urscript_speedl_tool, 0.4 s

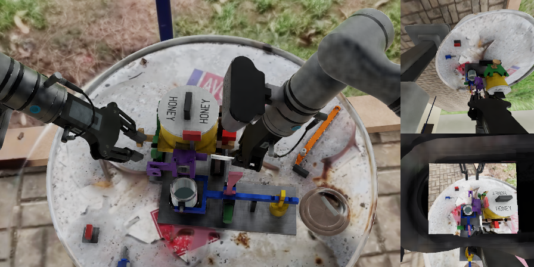R 64 723 379, -35 94 4, 9 -1 100, 5. L -100 656 366, 70 71 -6, 9 0 100, 27. Camera 846, 0 86 51, 100 0 0

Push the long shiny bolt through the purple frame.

speedl(in_tool([0.013, -0.003, 0.007, -0.01, -0.02, 0.02]), a=5) # right
rq_move(255) # right
speedl(in_tool([0.000, 0.000, 0.000, 0.00, 0.00, 0.00]), a=5) # left
rq_move(149) # left
